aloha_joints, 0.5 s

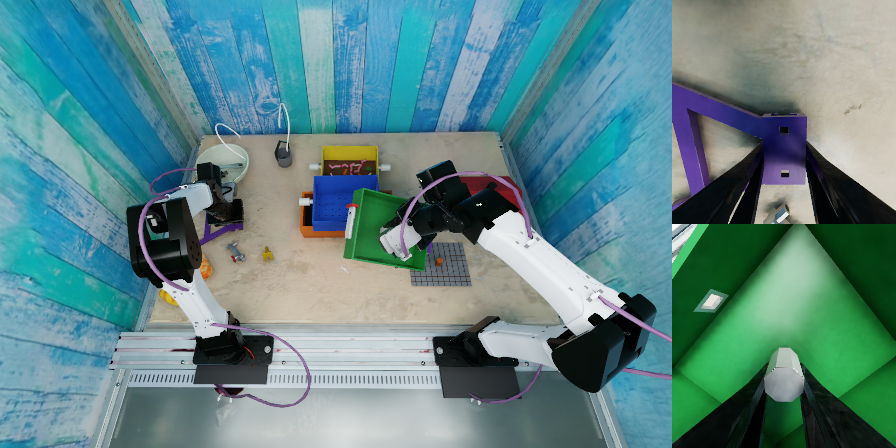R joints 31 73 66 -51 -21 -98, 241 -90 210, 24 56 -80, 64 53 56, 26. L joints 11 109 67 -33 4 3, 386 366 17, 27 -2 -96, 12 -99 6, 39. Camera -108 22 852, 49 3 -87, 1 -100 -2
[0.184, 1.896, 1.168, -0.574, 0.074, 0.049, 0.43, 0.538, 1.275, 1.158, -0.896, -0.366, -1.708, 0.29]

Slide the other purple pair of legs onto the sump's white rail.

[0.181, 1.804, 1.284, -0.784, 0.079, 0.046, 0.00, 0.538, 1.275, 1.158, -0.896, -0.366, -1.708, 0.00]
